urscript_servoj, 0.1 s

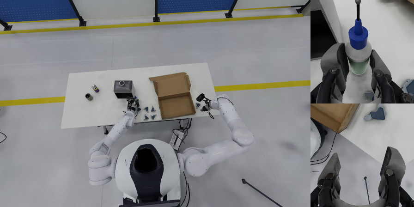R joints 34 -15 -53 -81 -8 -33 44, 416 -492 137, 21 18 -96, 63 -78 0, 71. L joints 61 -68 -39 -77 52 22 -5, 568 93 75, 90 -27 -33, -28 -96 2, 36. Camera 2 -45 1335, 38 -3 -93, -8 -100 -1
servoj([0.5861, -0.2535, -0.9200, -1.4221, -0.1379, -0.5763, 0.7614]) # right
rq_move(104) # right
servoj([1.0680, -1.1865, -0.6849, -1.3514, 0.9004, 0.3757, -0.0843]) # left
rq_move(179) # left

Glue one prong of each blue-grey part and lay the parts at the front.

rq_move(103) # right
servoj([1.0692, -1.1899, -0.6850, -1.3424, 0.9011, 0.3723, -0.0761]) # left
rq_move(207) # left
